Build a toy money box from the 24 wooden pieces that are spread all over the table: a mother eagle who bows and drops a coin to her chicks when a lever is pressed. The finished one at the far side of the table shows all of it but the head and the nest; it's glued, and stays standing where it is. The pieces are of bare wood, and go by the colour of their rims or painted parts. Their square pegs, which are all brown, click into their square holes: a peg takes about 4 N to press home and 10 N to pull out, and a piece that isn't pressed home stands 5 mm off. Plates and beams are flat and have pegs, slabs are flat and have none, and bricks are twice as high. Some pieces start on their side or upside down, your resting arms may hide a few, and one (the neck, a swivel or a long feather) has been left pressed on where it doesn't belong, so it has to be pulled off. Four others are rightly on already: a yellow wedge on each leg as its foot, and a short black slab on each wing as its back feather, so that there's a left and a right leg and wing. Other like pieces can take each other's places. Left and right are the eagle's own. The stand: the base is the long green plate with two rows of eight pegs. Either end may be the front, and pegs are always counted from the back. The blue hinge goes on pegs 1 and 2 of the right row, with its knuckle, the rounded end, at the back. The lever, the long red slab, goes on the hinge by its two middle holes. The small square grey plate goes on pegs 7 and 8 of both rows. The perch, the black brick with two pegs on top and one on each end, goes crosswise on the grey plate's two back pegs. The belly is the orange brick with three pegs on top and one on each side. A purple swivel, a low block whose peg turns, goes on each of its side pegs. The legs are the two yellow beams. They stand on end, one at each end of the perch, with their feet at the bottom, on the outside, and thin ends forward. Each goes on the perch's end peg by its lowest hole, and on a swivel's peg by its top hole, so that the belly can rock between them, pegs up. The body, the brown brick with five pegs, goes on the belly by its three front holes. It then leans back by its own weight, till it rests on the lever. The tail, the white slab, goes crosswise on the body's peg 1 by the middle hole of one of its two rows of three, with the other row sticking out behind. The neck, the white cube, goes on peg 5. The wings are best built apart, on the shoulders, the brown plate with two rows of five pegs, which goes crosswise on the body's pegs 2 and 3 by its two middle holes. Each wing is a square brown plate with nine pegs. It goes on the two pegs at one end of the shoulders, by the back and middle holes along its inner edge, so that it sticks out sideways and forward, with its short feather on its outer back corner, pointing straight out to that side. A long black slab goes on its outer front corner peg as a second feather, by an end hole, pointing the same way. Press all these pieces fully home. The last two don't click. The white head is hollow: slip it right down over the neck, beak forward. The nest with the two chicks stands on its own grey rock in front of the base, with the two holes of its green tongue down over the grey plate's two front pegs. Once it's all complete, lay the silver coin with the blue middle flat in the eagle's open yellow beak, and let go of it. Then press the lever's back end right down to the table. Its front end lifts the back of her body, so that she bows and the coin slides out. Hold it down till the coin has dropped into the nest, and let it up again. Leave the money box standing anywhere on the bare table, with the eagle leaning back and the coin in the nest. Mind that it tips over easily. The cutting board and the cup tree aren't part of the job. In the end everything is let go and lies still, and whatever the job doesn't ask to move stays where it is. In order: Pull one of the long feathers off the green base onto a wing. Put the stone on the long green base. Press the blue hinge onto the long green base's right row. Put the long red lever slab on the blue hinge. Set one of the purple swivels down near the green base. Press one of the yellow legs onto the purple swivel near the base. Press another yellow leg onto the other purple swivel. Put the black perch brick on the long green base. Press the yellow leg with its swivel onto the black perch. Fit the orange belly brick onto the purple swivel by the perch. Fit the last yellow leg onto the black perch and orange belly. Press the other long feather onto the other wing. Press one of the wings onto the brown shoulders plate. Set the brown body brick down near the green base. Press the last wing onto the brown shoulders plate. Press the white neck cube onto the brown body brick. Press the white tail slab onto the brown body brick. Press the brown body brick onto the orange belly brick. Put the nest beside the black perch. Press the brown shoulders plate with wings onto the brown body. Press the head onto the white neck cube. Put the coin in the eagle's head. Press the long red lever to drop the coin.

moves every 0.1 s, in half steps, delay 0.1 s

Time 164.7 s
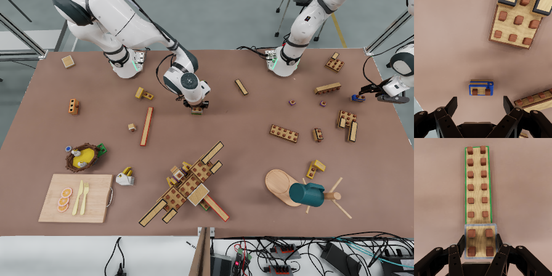C570 R485726380502598521600500492063e401587411 L734716394504597525402500517089e659573431

R486480505
R486488509
R487496509
R494502506
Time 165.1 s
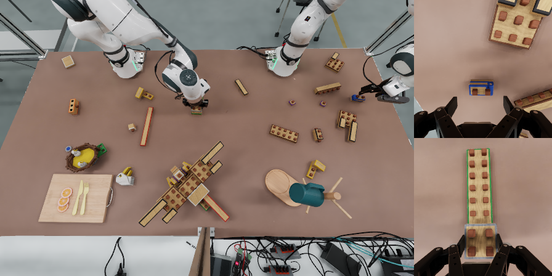C570 R484723380502598520600500492063e400585412 L734716394504597525402500517089e659573431

R498504504
R502504500
R504504498
R506502498
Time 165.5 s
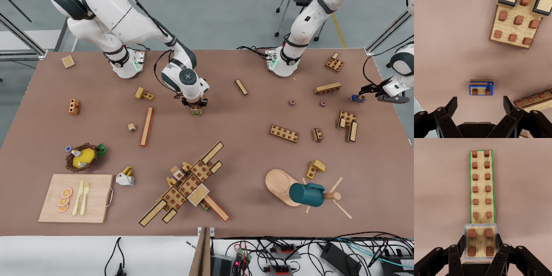C570 R483723381501598520600501492063e399584413 L734716394504597525402500517089e659573431

R506502498
R506502498
R506502498
R506502498
R506502498
R506502498
R506502498
R506502498
R506502498
R506502500
R504504500
R504504502
R502504502
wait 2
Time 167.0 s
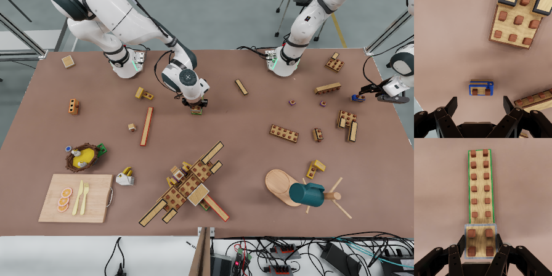C570 R483723380501598520600501492063e400584413 L734716394504597525402500517089e659573431

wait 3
R500502500
R500506502
R500510502
R500514500
R502514500
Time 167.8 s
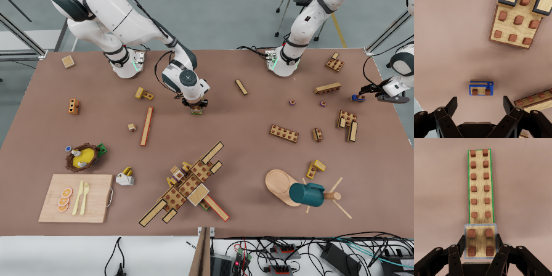C570 R483724381501598521600501492063e400585412 L734716394504597525402500517089e659573431

R502514498
R502512496
R502512496
R504508494
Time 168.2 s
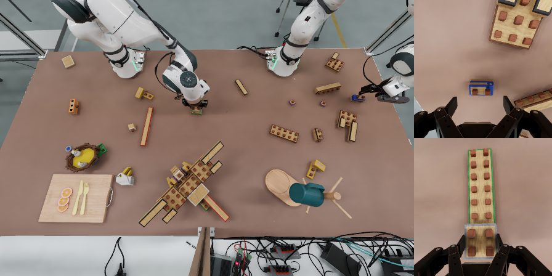C570 R483725381501598522600501491063e400586412 L734716394504597525402500517089e659573431

R504506494
R504506494
R502504494
R502504494
R502504494
